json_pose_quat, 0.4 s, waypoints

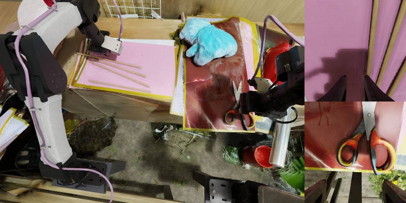R 267 -297 106, 2 6 -100, -3 -100 -6, 61. L 512 281 71, 16 -5 -99, -98 14 -16, 20. Camera 87 -12 585, 36 10 -93, 12 -99 -6
{"right": {"position": [0.267, -0.297, 0.106], "rotation": [0.029, -0.999, 0.014, -0.012], "gripper": 0.061}, "left": {"position": [0.512, 0.281, 0.071], "rotation": [0.045, -0.650, 0.755, -0.071], "gripper": 0.020}}

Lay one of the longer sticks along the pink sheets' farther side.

{"right": {"position": [0.265, -0.306, 0.071], "rotation": [-0.001, -1.000, 0.021, 0.005], "gripper": 0.060}, "left": {"position": [0.501, 0.291, 0.051], "rotation": [0.028, -0.640, 0.767, -0.033], "gripper": 0.019}}
